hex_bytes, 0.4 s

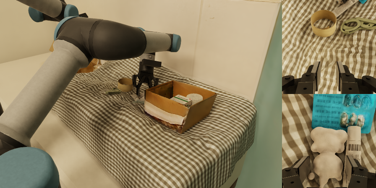R 15 538 974, -10 84 -54, -94 -26 -23, 48. L -264 358 1114, 54 82 -19, -33 0 -94, 22. Camera 699, 0 48 88, 100 0 0

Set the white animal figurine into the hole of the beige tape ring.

7FB8027FD8008008006F6800800800800800800BD5
